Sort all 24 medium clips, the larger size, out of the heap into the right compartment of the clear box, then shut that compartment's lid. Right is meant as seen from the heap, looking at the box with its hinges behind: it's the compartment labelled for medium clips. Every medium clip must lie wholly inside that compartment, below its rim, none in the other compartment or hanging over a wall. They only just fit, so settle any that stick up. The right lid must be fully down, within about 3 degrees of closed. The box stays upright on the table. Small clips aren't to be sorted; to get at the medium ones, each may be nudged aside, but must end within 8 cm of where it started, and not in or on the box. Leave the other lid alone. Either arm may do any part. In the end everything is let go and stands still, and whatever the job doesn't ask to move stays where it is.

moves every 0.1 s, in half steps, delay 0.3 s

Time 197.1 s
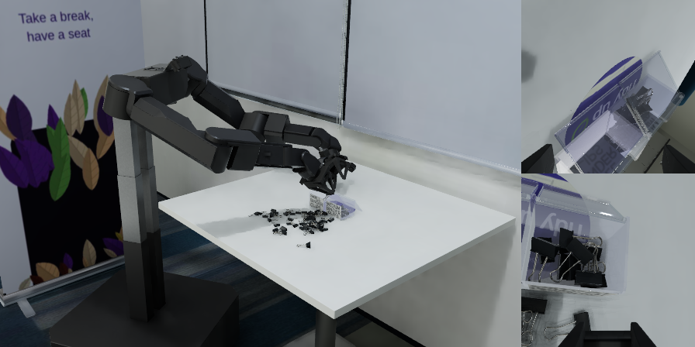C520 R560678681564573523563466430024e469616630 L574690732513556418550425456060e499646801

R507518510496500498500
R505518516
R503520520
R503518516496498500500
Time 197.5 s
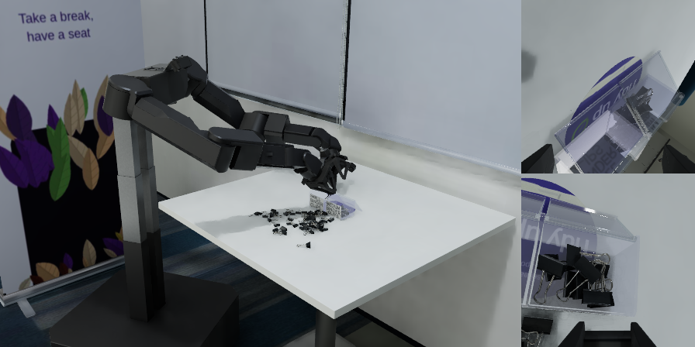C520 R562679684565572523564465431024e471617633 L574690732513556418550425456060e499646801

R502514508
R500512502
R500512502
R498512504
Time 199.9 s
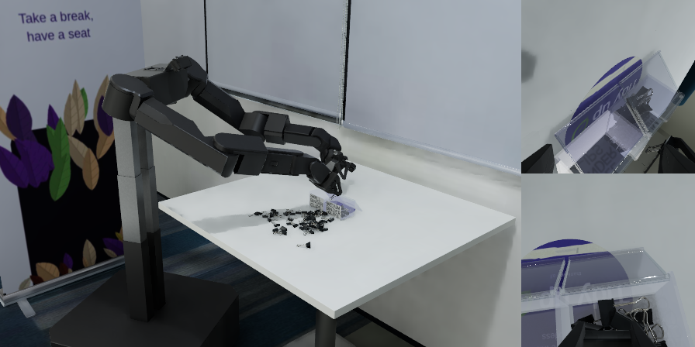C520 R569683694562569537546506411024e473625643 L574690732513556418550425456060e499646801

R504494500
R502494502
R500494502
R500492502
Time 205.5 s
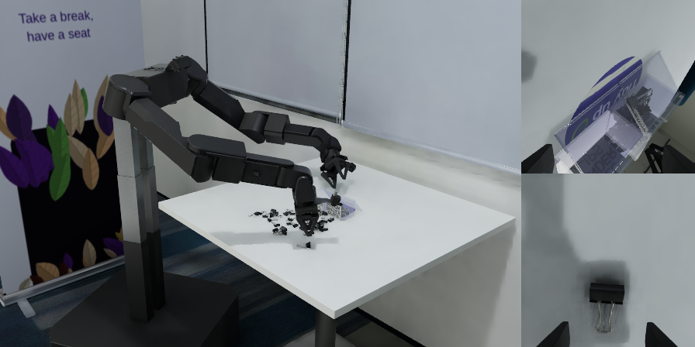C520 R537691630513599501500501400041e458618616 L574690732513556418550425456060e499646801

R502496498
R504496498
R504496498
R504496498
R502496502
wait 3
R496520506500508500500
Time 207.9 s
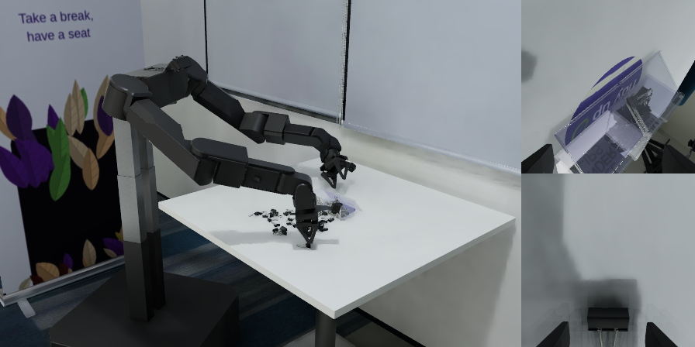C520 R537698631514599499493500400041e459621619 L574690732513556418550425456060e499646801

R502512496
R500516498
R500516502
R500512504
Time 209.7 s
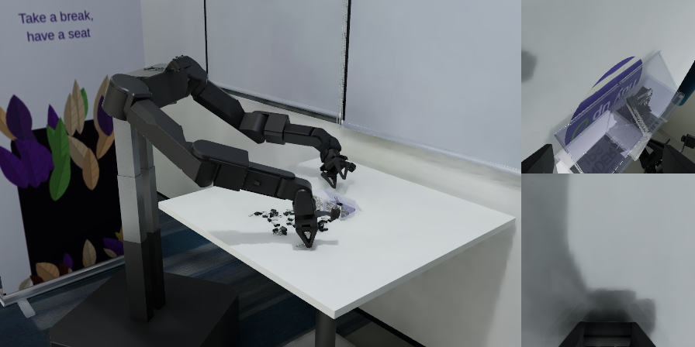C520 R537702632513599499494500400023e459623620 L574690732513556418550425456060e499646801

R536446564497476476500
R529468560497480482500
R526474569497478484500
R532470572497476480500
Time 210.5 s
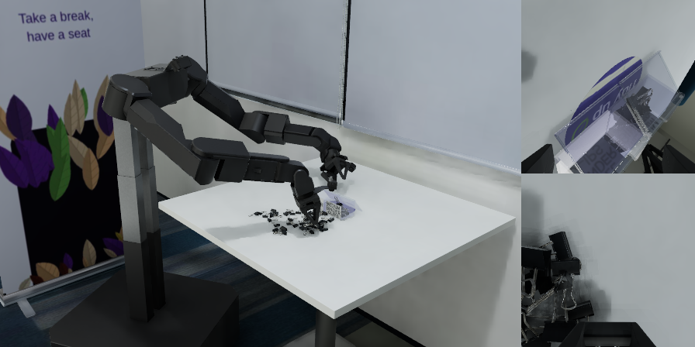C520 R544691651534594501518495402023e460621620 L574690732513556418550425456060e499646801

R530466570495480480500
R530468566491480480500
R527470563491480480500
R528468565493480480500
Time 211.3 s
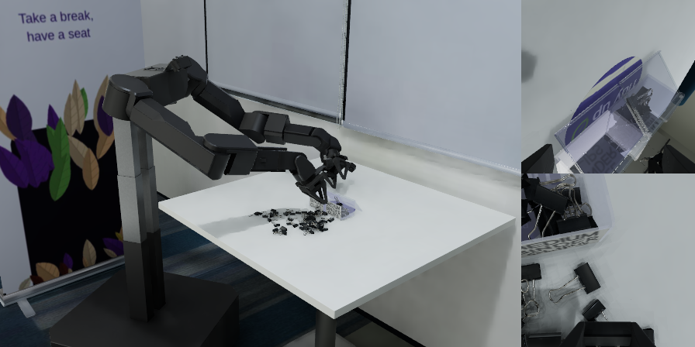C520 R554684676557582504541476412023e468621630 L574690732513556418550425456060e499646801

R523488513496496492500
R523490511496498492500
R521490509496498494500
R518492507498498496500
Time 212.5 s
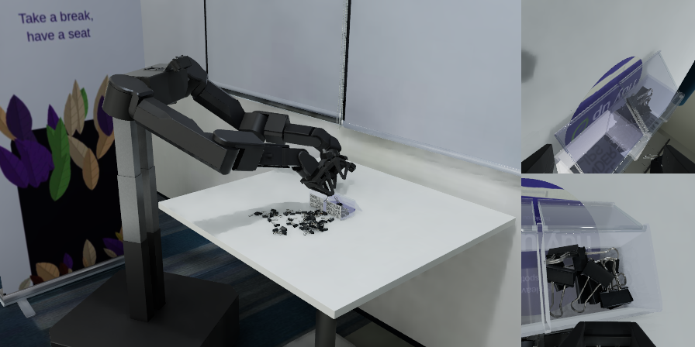C520 R561683688565575506547466418023e473620639 L574690732513556418550425456060e499646801

R508490494
R506492496
hold
hold
hold
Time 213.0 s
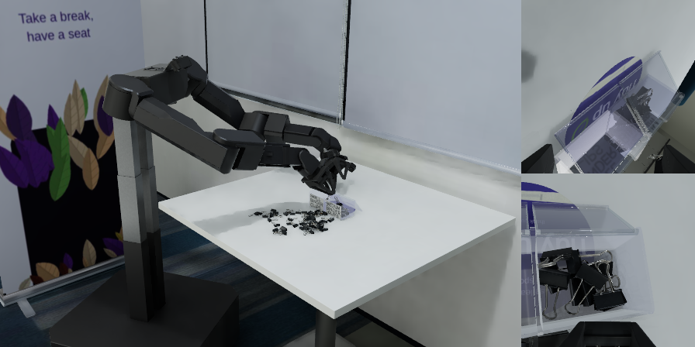C520 R562682688566575506546466418023e473620639 L574690732513556418550425456060e499646801

R526502503500486500500
R550506505500472498500
R570506490498474496500
R571508482498476496500
R547508473498492498500
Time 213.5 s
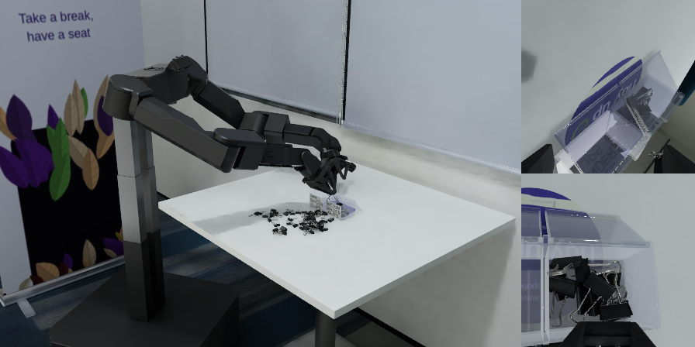C520 R566682691565574516557466426023e475618643 L574690732513556418550425456060e499646801

R522506467494506500500
R501506482
R499504490
R500502492
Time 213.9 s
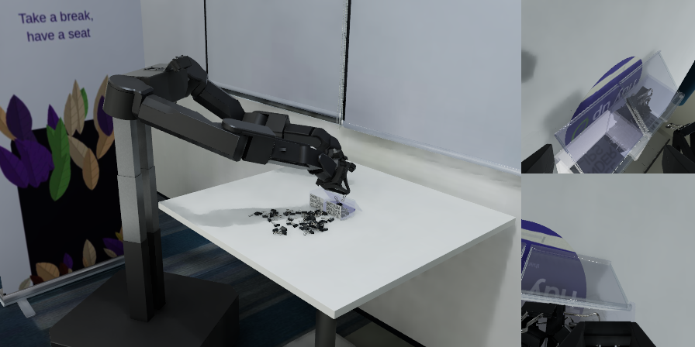C520 R575683691564573524565465433023e479615652 L574690732513556418550425456060e499646801

R500502494
R504512494
R508522498
R508528500
R505526512
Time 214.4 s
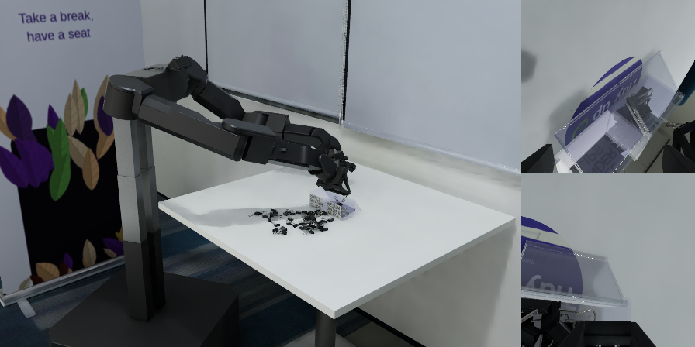C520 R575683690564573523565464433023e479615653 L574690732513556418550425456060e499646801

R501526512
R498528506
R496522504500502502514
R494516504502502502505
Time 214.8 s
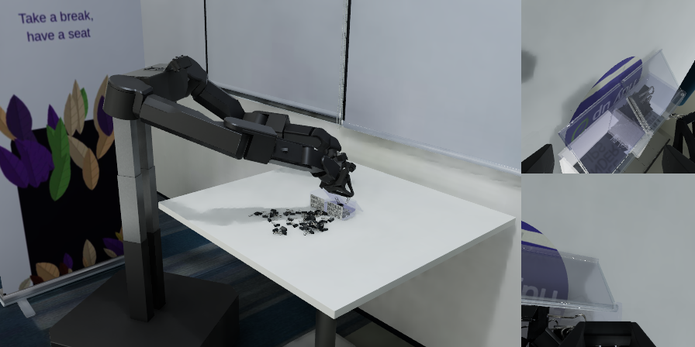C520 R578684689565572522564463433023e480615657 L574690732513556418550425456060e499646801

R492512508
R493512510
R490506509
R488498505
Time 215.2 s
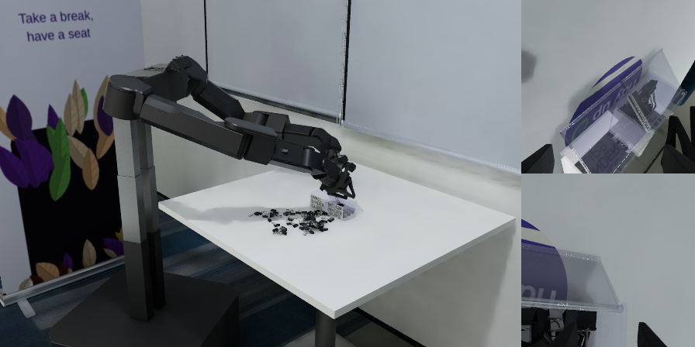C520 R578686688565573522564463432028e481616659 L574690732513556418550425456060e499646801

R482486499
R482474493
R465466488504504506500
R455456488507508512500
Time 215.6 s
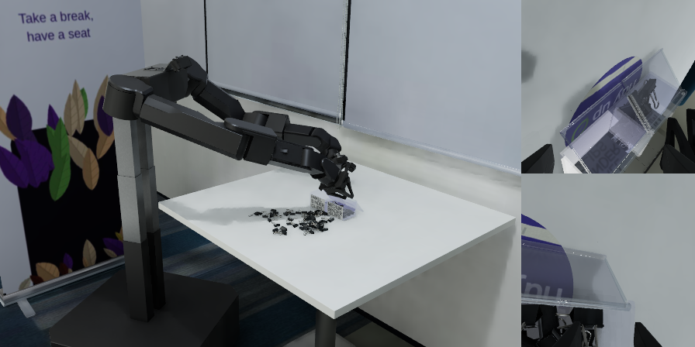C520 R577686689565573521564463433028e480616656 L574690732513556418550425456060e499646801

R460464492509512518500
R470482492509520522500
R476496493507524522500
R474500493507524522500
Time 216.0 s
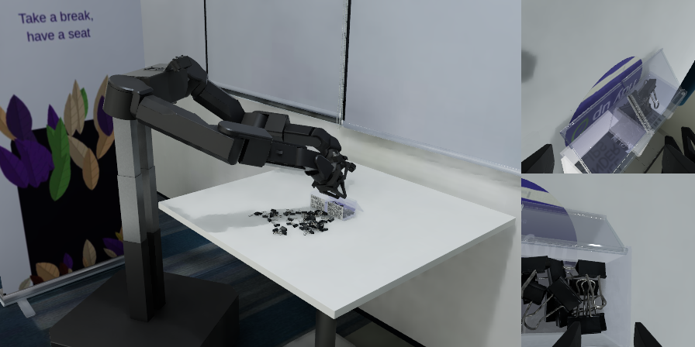C520 R569683682559579517562469427028e476615644 L574690732513556418550425456060e499646801

R473502485507526522500
R473502479505528522500
R471506478503530522500
R471508484501530520500
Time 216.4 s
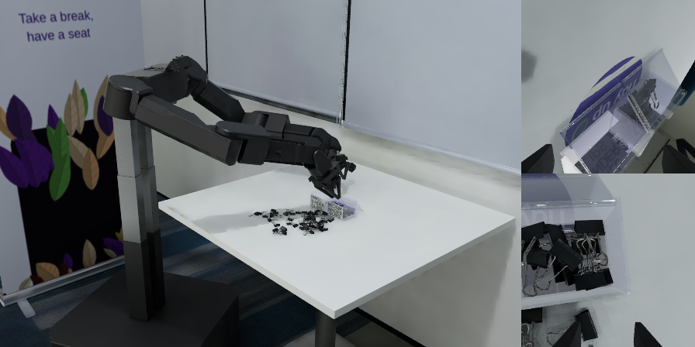C520 R563682678546588508549482414028e475614641 L574690732513556418550425456060e499646801

R469510486501528520500
R467512488501528520500
R469512490499528518500
R474512495499524516500
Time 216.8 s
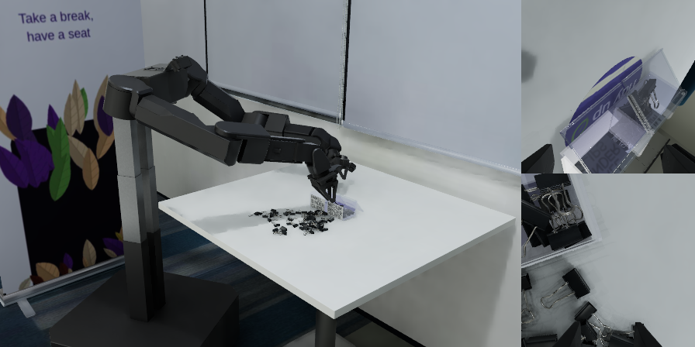C520 R557683671532595497529487405028e475614640 L574690732513556418550425456060e499646801

R482510503501516512500
R488516509502510508500
R490520507500508506500
R490524501500508506500
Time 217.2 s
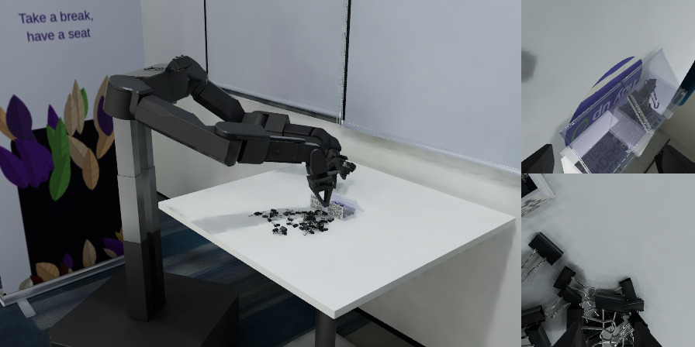C520 R553684666522597489513486402028e475614640 L574690732513556418550425456060e499646801

R492522502500508506500
R492520502500508506500
R492520504500506506500
R492516504500504504500
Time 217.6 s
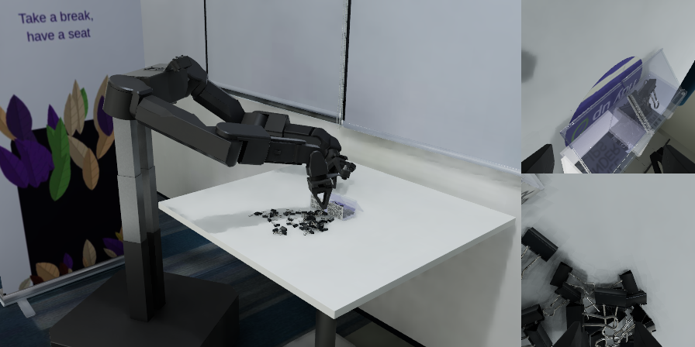C520 R552686665518598487507486401028e475615642 L574690732513556418550425456060e499646801

R494512506
R494510508
R494508508
R494508508
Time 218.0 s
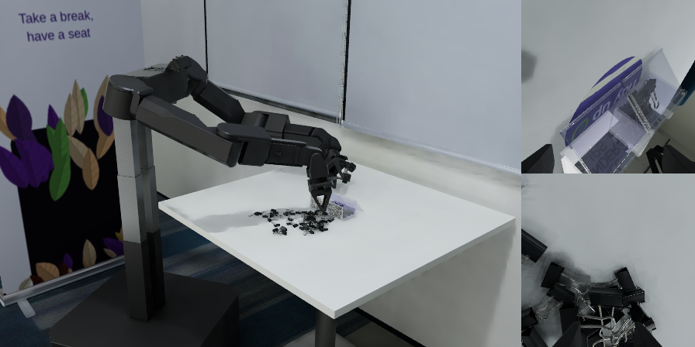C520 R551688664516598486503485401028e476616643 L574690732513556418550425456060e499646801

R495508510
R496508508
R498504508
R500502506
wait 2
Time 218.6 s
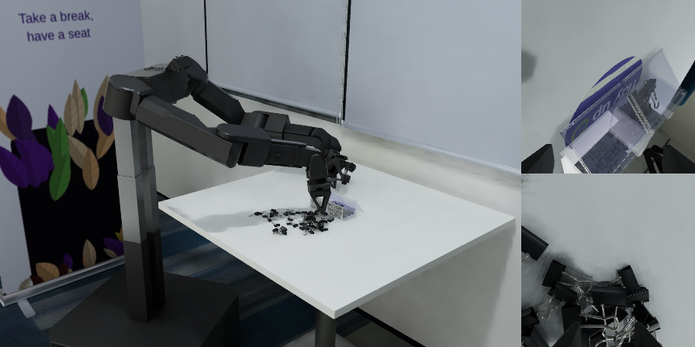C520 R551689665515598486504486401028e476617644 L574690732513556418550425456060e499646801

hold
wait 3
R496510494506502492477
R491520488509502483477
R481528483513500483491
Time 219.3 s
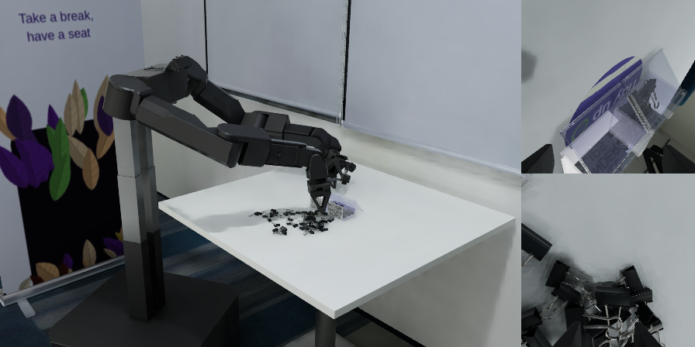C520 R551689666515598486503486401028e475618643 L574690732513556418550425456060e499646801

R483526475513502483506
R495522486509502489506
R504522500504500498505
R508512502
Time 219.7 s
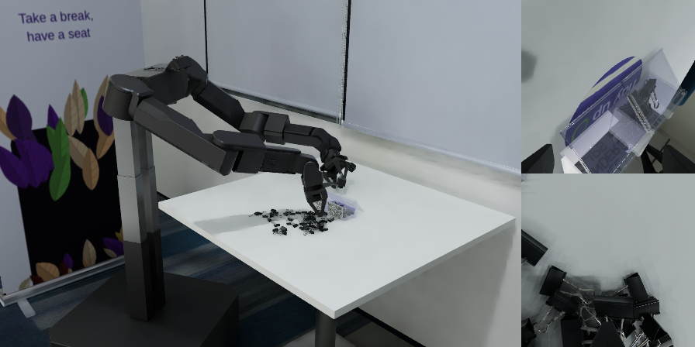C520 R550694664525596492501491400000e472622638 L574690732513556418550425456060e499646801

R506502500
R502496498
R502496496
R502496496
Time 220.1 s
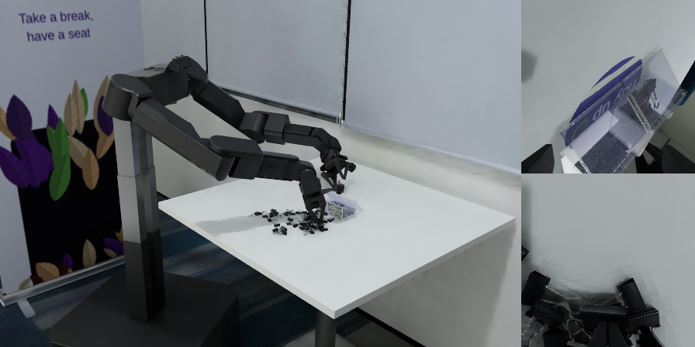C520 R549698663527596494501493400001e470625637 L574690732513556418550425456060e499646801

R502496496
R502502498
R502508500
R500514498
R498518498
R504518504500500500505
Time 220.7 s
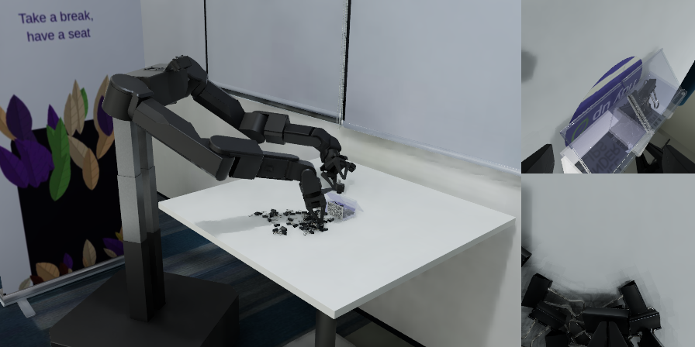C520 R550698663528596494501493400001e470625637 L574690732513556418550425456060e499646801

R508516506
R510516505
R512514505
R514512501
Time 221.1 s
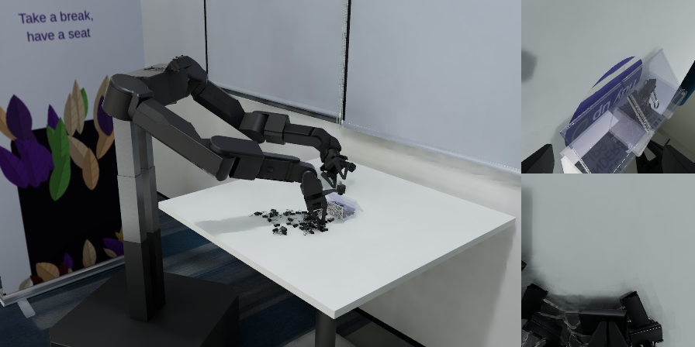C520 R552699663529595494501494400001e471625639 L574690732513556418550425456060e499646801

R514512503
R516508501
R516508501
R516508501
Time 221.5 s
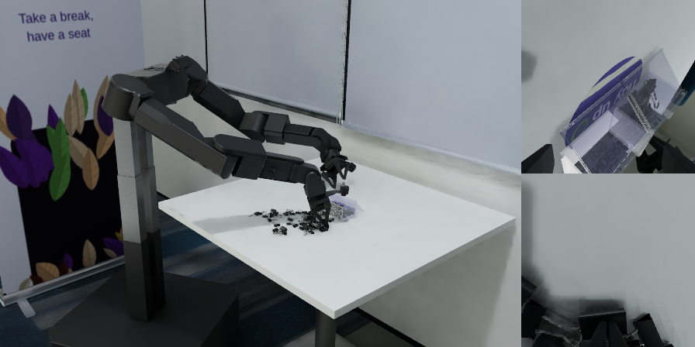C520 R555701665529595495501494400001e473625644 L574690732513556418550425456060e499646801

R514508501
R506508498
R500506494
R492486496
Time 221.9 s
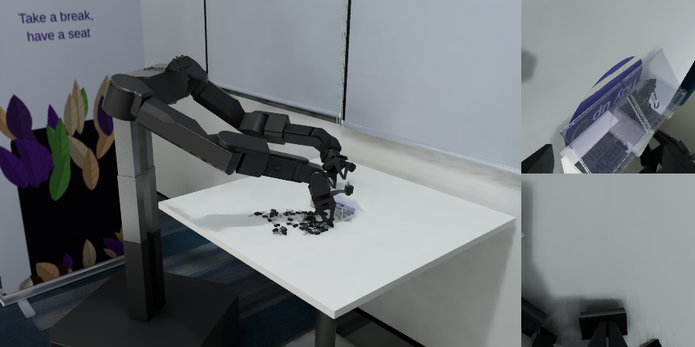C520 R559701666529596495501494400001e475624649 L574690732513556418550425456060e499646801

R486466497
R484442505502496500531
R480430505502496498531
R494438508500494494517
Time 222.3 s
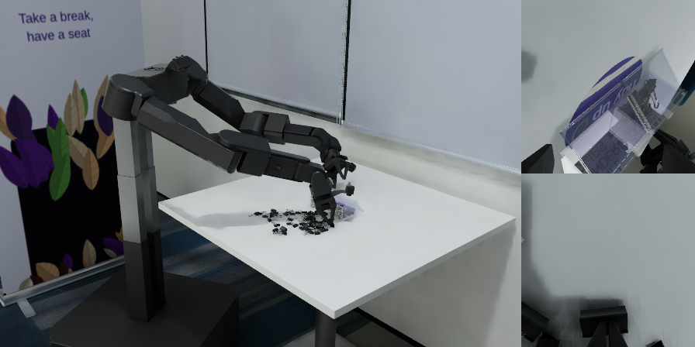C520 R558700666528596494499494400001e476624649 L574690732513556418550425456060e499646801

R503462512500492494500
R500486506
R502490504
R502492502
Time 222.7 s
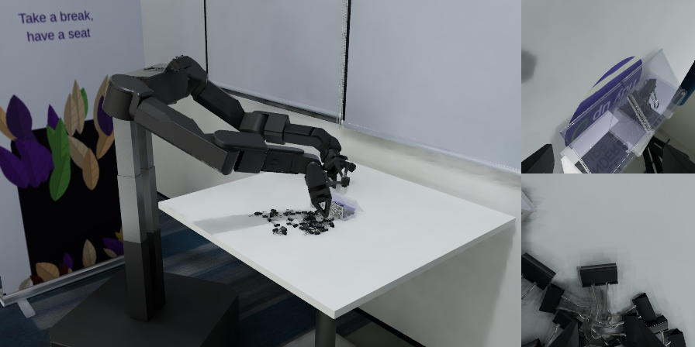C520 R554692666527596495500494400031e473621640 L574690732513556418550425456060e499646801

R502494500
R502494502
R500494502
R502494500
R502496498
R502496496
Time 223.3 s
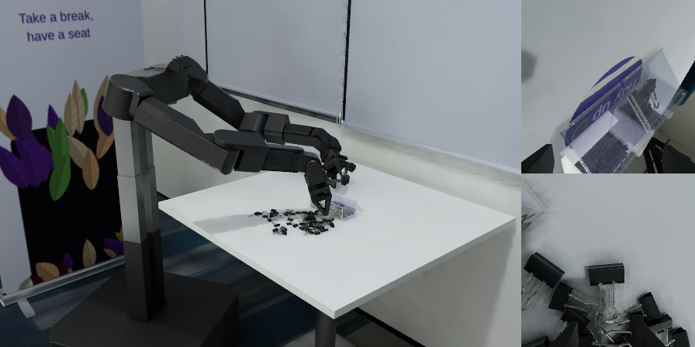C520 R554691667528596495501495400031e473621640 L574690732513556418550425456060e499646801

R502496496
R502496496
hold
hold
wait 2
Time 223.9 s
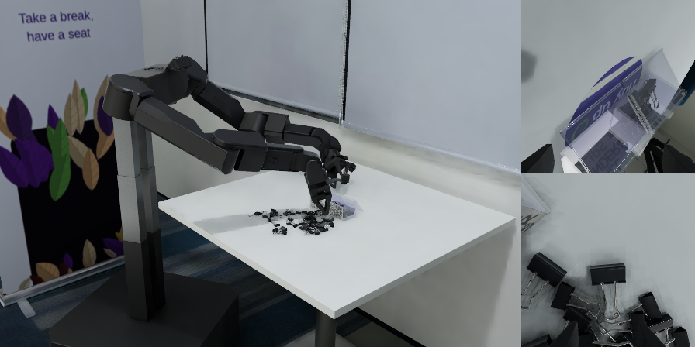C520 R554691667528596495501495400031e473621640 L574690732513556418550425456060e499646801

R506510500504494494511
R510522499507490486511
R506534492509490485506
R502542492509490487500
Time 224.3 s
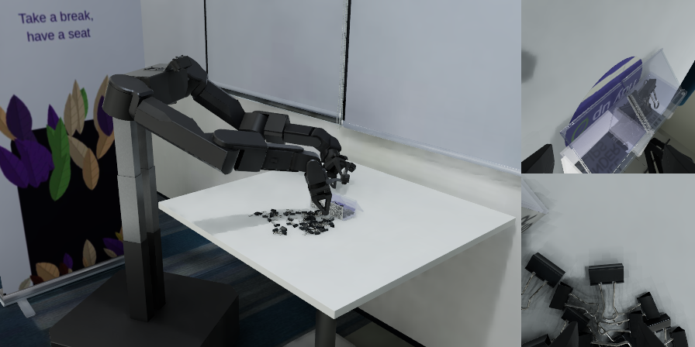C520 R555691667529596496502495400034e473621640 L574690732513556418550425456060e499646801

R500550496506496496500
R504546496
R508536496
R503524510
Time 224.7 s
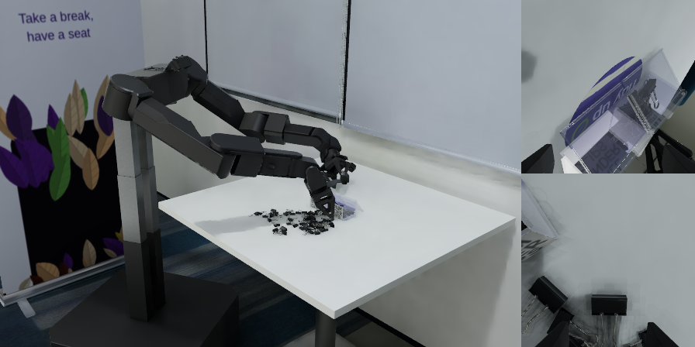C520 R558694666541591504511499401041e471623637 L574690732513556418550425456060e499646801

R497518510
R494516506
R494514504
R494514506
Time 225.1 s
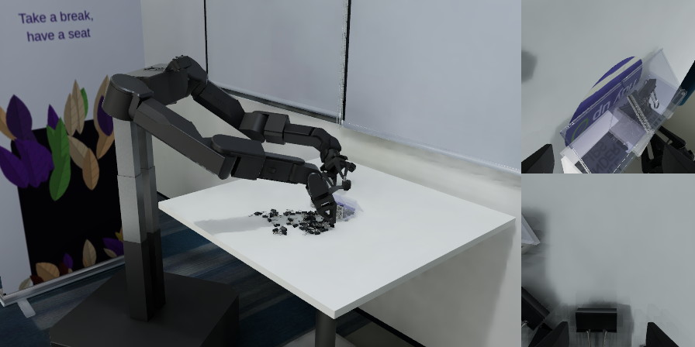C520 R559697665541591503510499400041e472625640 L574690732513556418550425456060e499646801

R494514506
R496512506
R498504506
R504504504
R506510504
